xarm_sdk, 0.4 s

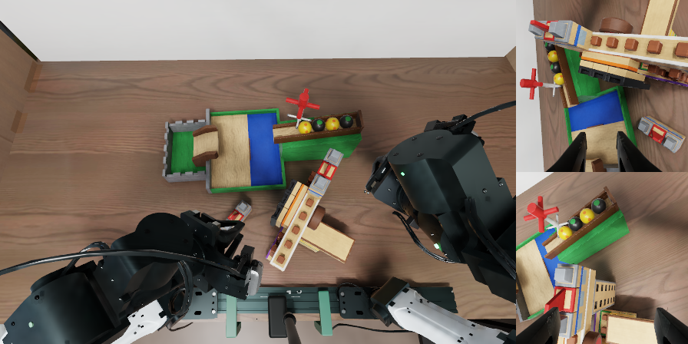R 214 -170 380, 63 -5 -77, -40 -88 -27, 56. L 130 79 338, 44 -61 -66, -76 14 -63, 20. Camera 60 37 806, 34 2 -94, 0 -100 -2
right.set_servo_cartesian([214.4, -170.0, 379.7, -160.8, -34.9, -35.9])
right.set_gripper_position(527)
left.set_servo_cartesian([130.1, 79.4, 338.2, -136.2, -23.7, -121.4])
left.set_gripper_position(185)

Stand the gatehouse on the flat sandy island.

right.set_servo_cartesian([196.3, -193.0, 330.3, -168.1, -27.7, -24.2])
right.set_gripper_position(535)
left.set_servo_cartesian([143.5, 70.8, 342.1, -138.6, -29.3, -110.1])
left.set_gripper_position(179)
